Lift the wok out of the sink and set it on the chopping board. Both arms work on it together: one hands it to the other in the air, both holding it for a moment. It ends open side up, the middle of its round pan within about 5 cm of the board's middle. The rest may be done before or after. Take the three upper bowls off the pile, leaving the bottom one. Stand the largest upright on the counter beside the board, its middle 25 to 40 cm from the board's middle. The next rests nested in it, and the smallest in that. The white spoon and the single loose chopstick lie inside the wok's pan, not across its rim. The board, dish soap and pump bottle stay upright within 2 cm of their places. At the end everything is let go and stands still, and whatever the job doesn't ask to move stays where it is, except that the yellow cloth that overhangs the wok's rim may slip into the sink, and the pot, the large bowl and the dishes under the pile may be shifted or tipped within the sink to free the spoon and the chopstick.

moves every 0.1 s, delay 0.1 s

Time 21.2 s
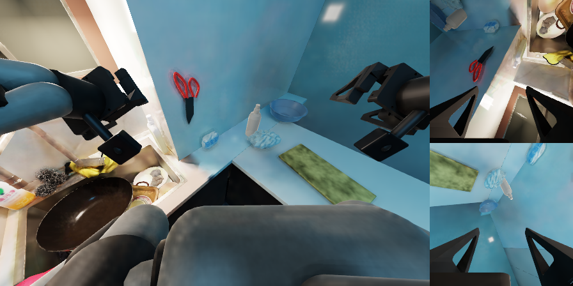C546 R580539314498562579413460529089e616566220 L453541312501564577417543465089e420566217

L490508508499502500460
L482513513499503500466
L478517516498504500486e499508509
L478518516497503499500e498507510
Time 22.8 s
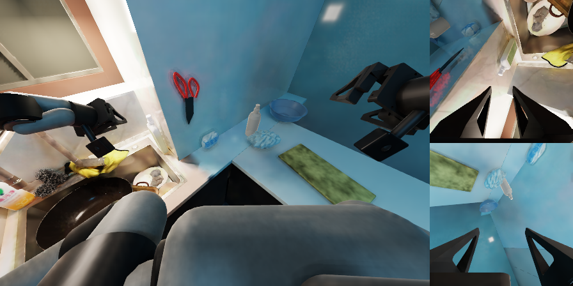C546 R580539314498562579413460529089e616566220 L423566333512572568411539475039e415567230

L487506512500503500500
L481512516499505500500
L474518518497504500500
L486507512
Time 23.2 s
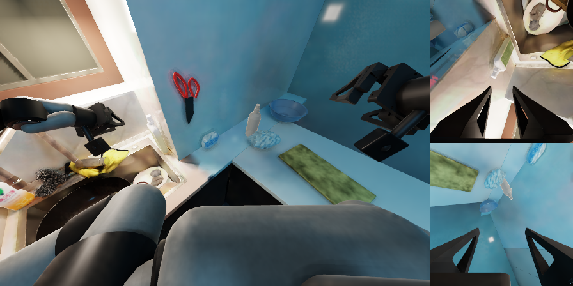C546 R580539314498562579413460529089e616566220 L414574340515575565410538478039e413565236

L487505512500502501500
L483514515498504501500e494481513
L477521516495503500500e492474514
L485511510497502501500
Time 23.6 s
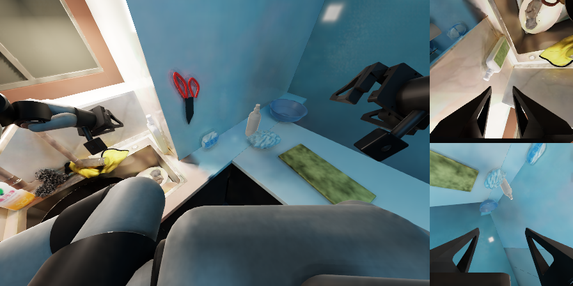C546 R580539314498562579413460529089e616566220 L407580345518577561409537481039e411560242

L489514506494501502500
L488521507491500502500
L486526506489499503500
L491525501487498504500
